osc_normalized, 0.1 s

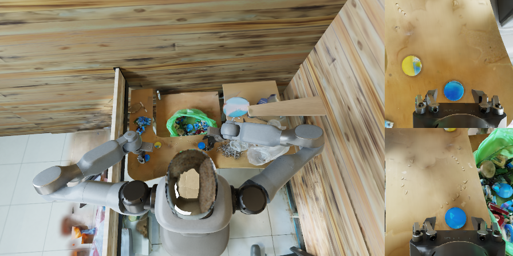R 350 -54 45, 2 44 -90, 100 -5 0, 67. L 270 296 43, 1 -1 -100, -99 12 -1, 67. Camera -50 -11 1258, 39 2 -92, 1 -100 -2

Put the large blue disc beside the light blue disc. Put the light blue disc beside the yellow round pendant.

[-0.001, 0.007, -0.011, 0.000, 0.000, 0.000, -0.28, -0.001, -0.004, -0.008, 0.003, 0.003, -0.003, -0.28]
